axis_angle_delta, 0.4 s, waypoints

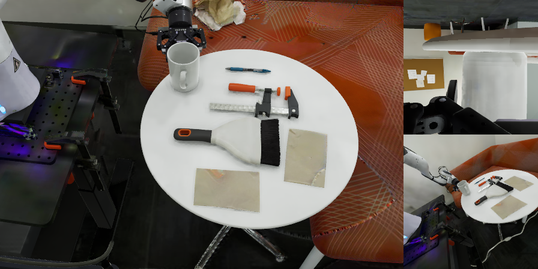R 394 264 36, 18 -95 -24, 98 19 0, 89. Camera 557 -610 931, -7 56 -82, 99 12 0

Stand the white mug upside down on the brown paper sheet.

position: 1.3 -6.2 0.0; rotation: 0.61 0.45 -0.66 0.5; gripper: 8.9
